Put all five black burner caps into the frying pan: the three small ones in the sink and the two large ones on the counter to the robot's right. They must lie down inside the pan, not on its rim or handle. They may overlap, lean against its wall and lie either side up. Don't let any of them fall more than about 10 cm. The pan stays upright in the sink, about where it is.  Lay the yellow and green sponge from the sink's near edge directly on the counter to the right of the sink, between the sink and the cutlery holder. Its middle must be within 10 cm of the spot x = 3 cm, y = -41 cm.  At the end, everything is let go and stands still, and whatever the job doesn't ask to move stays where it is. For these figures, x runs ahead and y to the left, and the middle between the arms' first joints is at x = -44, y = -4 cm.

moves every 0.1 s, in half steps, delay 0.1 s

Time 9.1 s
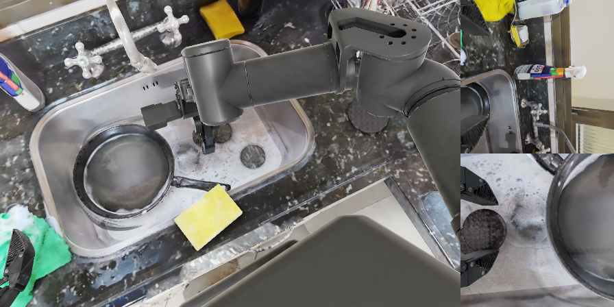C570 R481693330491600497468500595068e558599315 L405626266480529594598499521108e464637146

R449470458495508520490
R448476460495508520490
R443478462494510522490
R439478460494510522490
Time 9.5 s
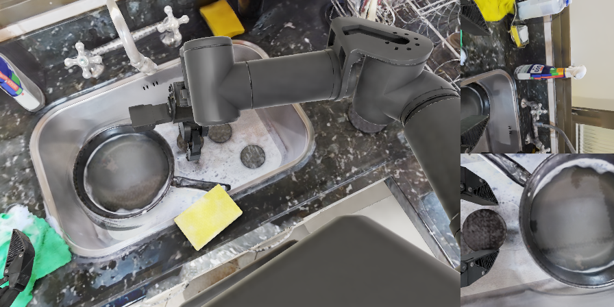C570 R471688324479598496473498596068e558603314 L405626266480529594598499521108e464637146

R435482460493512523490
R431484463494512526490
R433488464493512525490e495534482
R433492464493510523490e493530481
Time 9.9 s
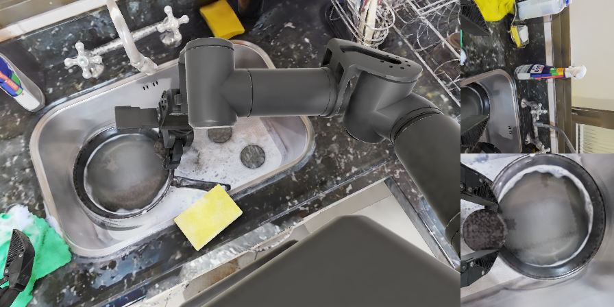C570 R456684316460592496483497598068e557613309 L405626266480529594598499521108e464637146

R430492474495512524490
R428496470493512525490
R429498469493512525490
R431498472493512523490
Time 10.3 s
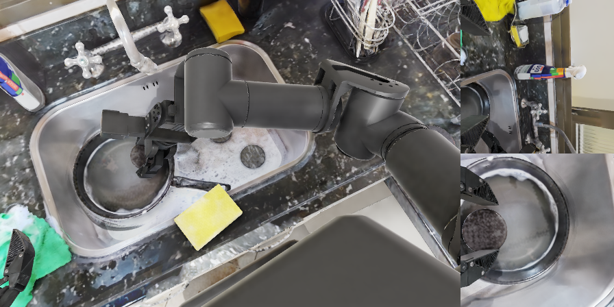C570 R442682312445583498492497600068e555620304 L405626266480529594598499521108e464637146

R434510471494510522490
R433522473496508518490
R438530473495508515490e475520473
R443538475496506509490e469512477
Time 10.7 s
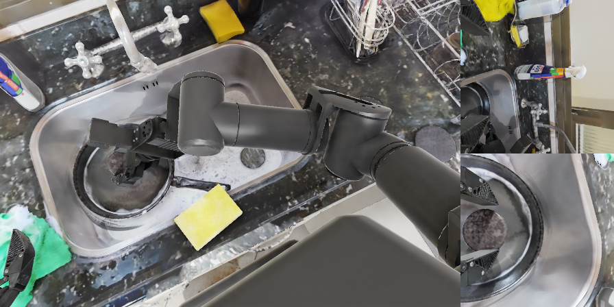C570 R428684308433574500499499600068e551626298 L405626266480529594598499521108e464637146

R456548481498502504490
R472534485
R480532486
R477530492
